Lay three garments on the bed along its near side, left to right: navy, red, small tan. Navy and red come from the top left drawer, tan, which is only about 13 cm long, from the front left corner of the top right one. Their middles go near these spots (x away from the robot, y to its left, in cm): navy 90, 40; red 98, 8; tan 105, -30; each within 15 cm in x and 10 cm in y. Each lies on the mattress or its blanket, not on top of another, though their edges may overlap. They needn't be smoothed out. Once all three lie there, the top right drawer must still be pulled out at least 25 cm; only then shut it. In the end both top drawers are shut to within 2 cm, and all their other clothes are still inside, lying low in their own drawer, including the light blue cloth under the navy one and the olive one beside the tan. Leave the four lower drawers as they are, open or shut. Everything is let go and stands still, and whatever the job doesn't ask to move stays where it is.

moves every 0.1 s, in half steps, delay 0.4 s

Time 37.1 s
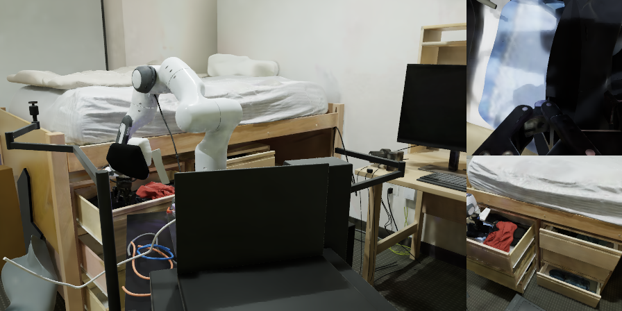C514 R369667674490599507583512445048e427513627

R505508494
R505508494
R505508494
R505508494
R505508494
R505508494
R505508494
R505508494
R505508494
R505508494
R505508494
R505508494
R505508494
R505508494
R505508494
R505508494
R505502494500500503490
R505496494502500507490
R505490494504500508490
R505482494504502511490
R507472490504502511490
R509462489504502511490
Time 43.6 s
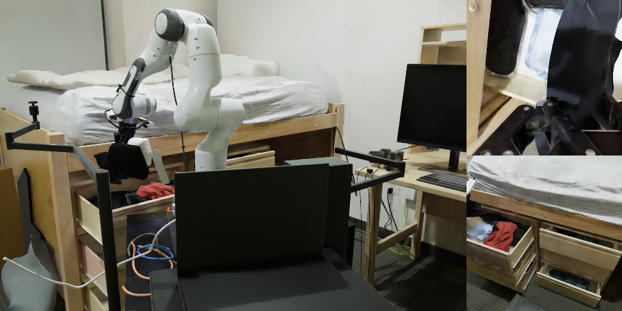C514 R376598665480597515578525443046e458466595

R514316485506504509490
R505316494506504512490
R496314505506504512490
R489316511505504514490
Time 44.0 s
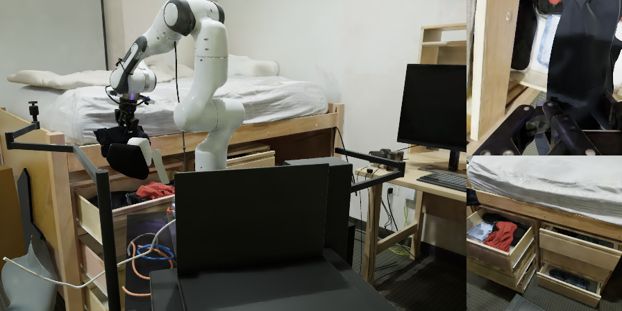C514 R379572664478596519575529441046e468460577

R477318520505504514490
R469320527503506515490
R459324537503506515490
R453326545503506515490
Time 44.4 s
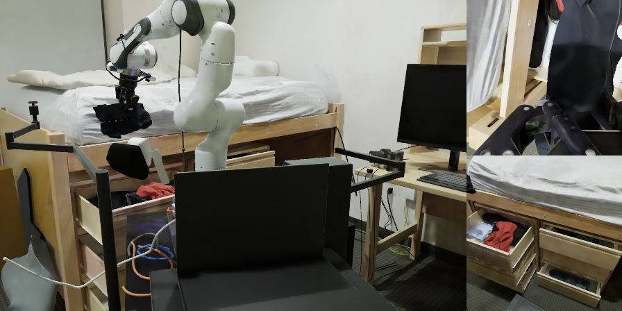C514 R381546663477594524573533440046e476459564

R446332554503506515490
R440336565502506514490
R426352584502506514490
R412366602505506514490
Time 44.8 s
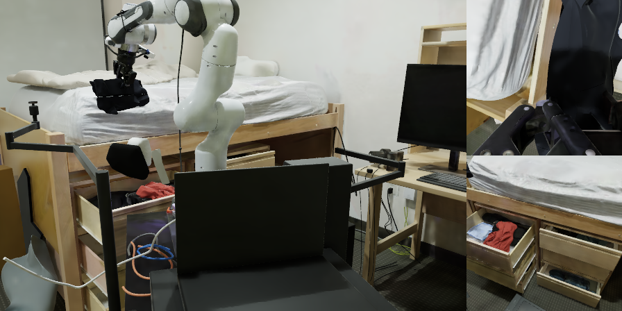C514 R378521666472592528570539440046e479459561

R395402621505506514490
R382432634505506514490
R372470641502506514490
R367494645502506514490
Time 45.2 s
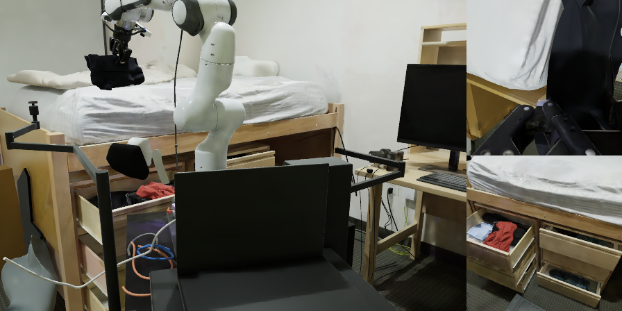C514 R372497672468589533566546440046e476459566

R367510645502506514490
R365518644503504515490
R374526625505504516490
R385532608505504516490
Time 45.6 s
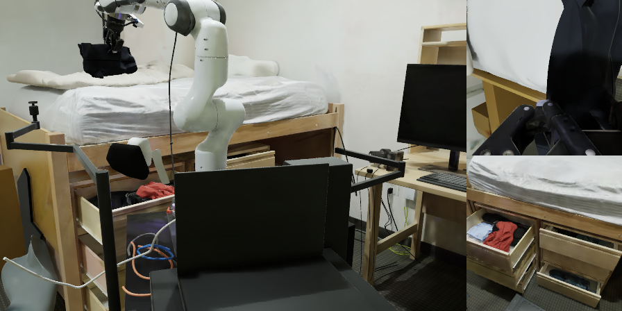C514 R360488688465586537562551440046e467461582

R403544587505504516490
R417550572503502515490
R427558563505502514490
R435562559506502512490
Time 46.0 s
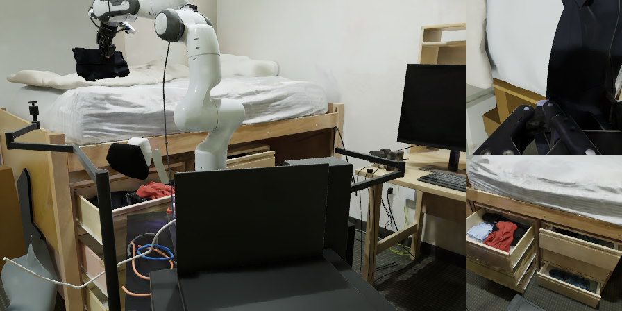C514 R346493706464585539559553439046e455468600

R439556554506502512490
R442550549507502510490
R445542549507502510490
R446542547504502508490
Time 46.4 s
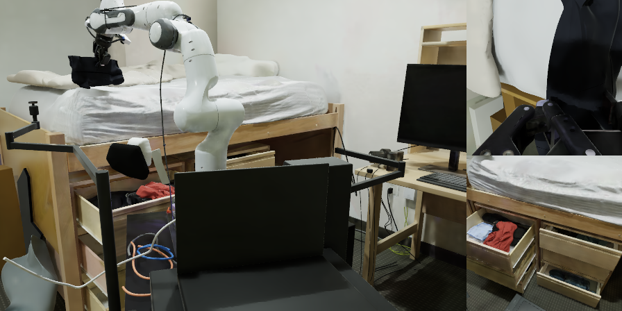C514 R337502716461583540556556439046e449475609

R446552547504502505490
R445560549504502505490
R448564546
R448558546502502507490
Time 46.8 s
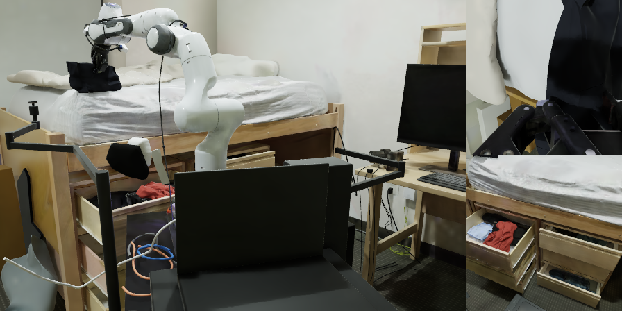C514 R332508722458580542553560440046e445480613

R458532536504502508490
R466514524504502508490
R472506514502502507490
R474506508504500505490
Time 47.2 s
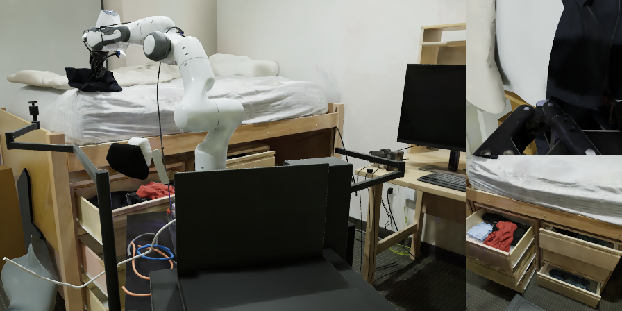C514 R328515727458580543553560440046e441485617

R477508507
R480510507
R485510506
R490508503
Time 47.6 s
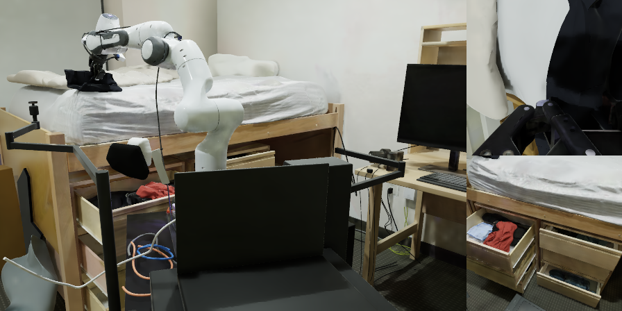C514 R326517730457579543552561440046e438489620

R497506500
hold
hold
hold
